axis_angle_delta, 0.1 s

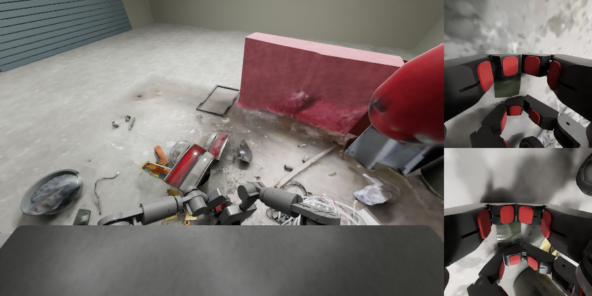R 339 -2 0, -19 36 -91, -31 86 40, 1. L 474 0 -4, 16 -31 -94, 33 -88 34, 0. Base. Camera 136 2 1029, 64 0 -77, 0 -100 0

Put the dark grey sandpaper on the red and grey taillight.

right gripper: 0.0
left position: -0.1 0.1 -0.1; rotation: 0.70 0.63 0.33 0.1; gripper: 0.0
base: 0.0 0.0 0.0
